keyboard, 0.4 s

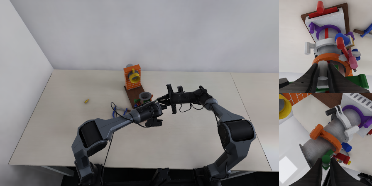R 111 742 465, -84 50 22, 24 70 -67, 10. L 50 751 423, -4 85 52, -100 0 -7, 13. Camera 929, 0 82 57, 100 0 0

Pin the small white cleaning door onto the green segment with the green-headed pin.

R> a8 s3 x10 L> r1 w1 x13
